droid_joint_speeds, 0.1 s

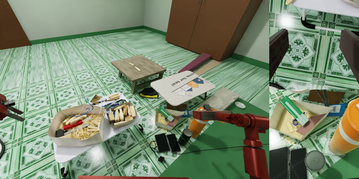R joints 120 -76 -83 -95 16 81 -7, 593 -404 151, 71 1 -71, 2 -100 1, 94. L joints -122 -29 110 -84 -73 87 43, 508 639 203, 23 -19 -96, -74 -68 -4, 52. Torso joints 200. Base. Camera 106 -1 737, 77 1 -64, 1 -100 1

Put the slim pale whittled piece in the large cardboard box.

[0.00, 0.00, 0.00, 0.00, 0.00, 0.00, 0.00, 0.00, 0.00, 0.00, 0.00, 0.00, 0.00, 0.00, 0.00, 0.46, 0.000, 0.047, 0.004, -0.10]
